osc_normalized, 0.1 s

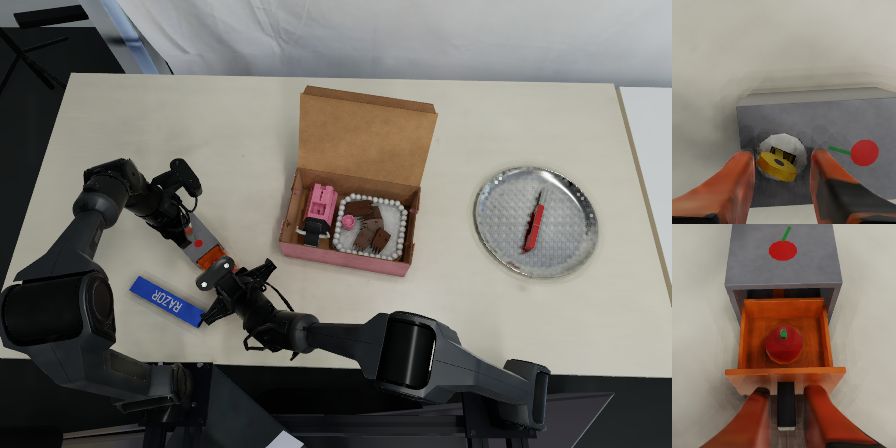R 212 225 29, 52 51 -68, 69 -72 -1, 21. L 313 324 70, 7 -11 -99, -77 -64 2, 31. Camera -5 -2 885, 37 1 -93, 2 -100 0

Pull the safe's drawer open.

[-0.025, -0.116, 0.092, -0.019, -0.005, -0.030, 0.56, -0.007, 0.000, 0.020, -0.001, 0.002, 0.015, 0.28]
